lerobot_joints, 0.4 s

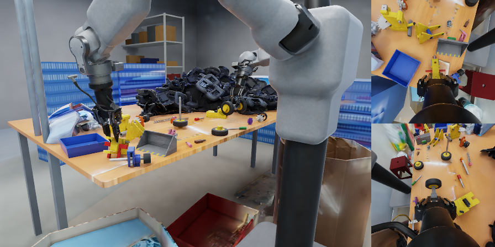R joints -137 -22 94 87 41 -14 -73, 446 -274 79, -7 50 -86, 99 -7 -12, 24. L joints 97 31 -37 -85 -49 9 59, 435 469 67, 4 -17 -98, -95 -30 1, 28. Camera -249 853 295, 67 -71 -23, -73 -68 0
{"right_j1.pos": -137.2, "right_j2.pos": -22.1, "right_j3.pos": 94.2, "right_j4.pos": 87.0, "right_j5.pos": 41.1, "right_j6.pos": -14.1, "right_j7.pos": -72.9, "right_grip.pos": 27, "left_j1.pos": 97.3, "left_j2.pos": 30.8, "left_j3.pos": -37.1, "left_j4.pos": -84.5, "left_j5.pos": -48.7, "left_j6.pos": 8.6, "left_j7.pos": 59.4, "left_grip.pos": 31}

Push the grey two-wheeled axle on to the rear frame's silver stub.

{"right_j1.pos": -137.6, "right_j2.pos": -33.2, "right_j3.pos": 93.1, "right_j4.pos": 81.7, "right_j5.pos": 46.7, "right_j6.pos": -16.1, "right_j7.pos": -74.4, "right_grip.pos": 0, "left_j1.pos": 97.3, "left_j2.pos": 30.8, "left_j3.pos": -37.1, "left_j4.pos": -84.5, "left_j5.pos": -48.7, "left_j6.pos": 8.6, "left_j7.pos": 59.4, "left_grip.pos": 0}
